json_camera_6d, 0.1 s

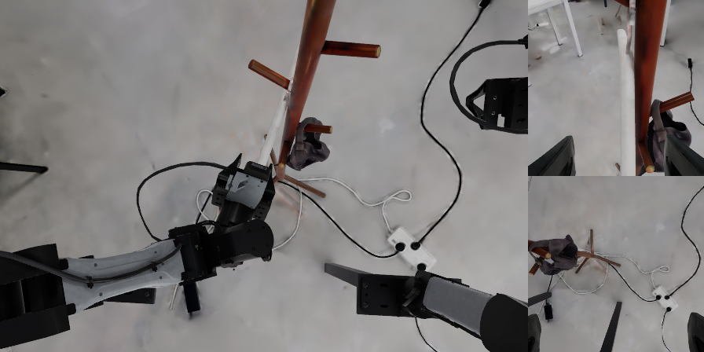R 357 -114 591, -12 -25 96, 99 -7 10, 93. L -20 -19 739, 27 -82 50, 95 32 2, 57. Camera 1833, 0 -17 -98
{"right": {"position": [0.357, -0.114, 0.591], "rotation": [-0.037, -0.966, -0.258, 0.992, -0.066, 0.105], "gripper": 0.093}, "left": {"position": [-0.020, -0.019, 0.739], "rotation": [0.173, -0.473, -0.864, 0.948, 0.318, 0.016], "gripper": 0.057}}

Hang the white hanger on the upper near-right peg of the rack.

{"right": {"position": [0.360, -0.141, 0.615], "rotation": [-0.087, -0.960, -0.265, 0.970, -0.142, 0.196], "gripper": 0.092}, "left": {"position": [-0.004, -0.032, 0.769], "rotation": [0.203, -0.524, -0.827, 0.941, 0.338, 0.017], "gripper": 0.057}}
